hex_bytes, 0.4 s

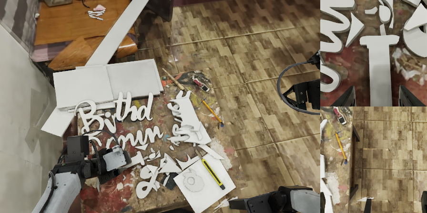R 385 480 270, -12 87 47, 97 0 24, 98. L -141 753 133, 54 80 27, 39 5 -92, 46. Camera 803, 0 90 43, 100 0 0

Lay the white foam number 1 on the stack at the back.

8008008008008008000007738018D17F67ED807881
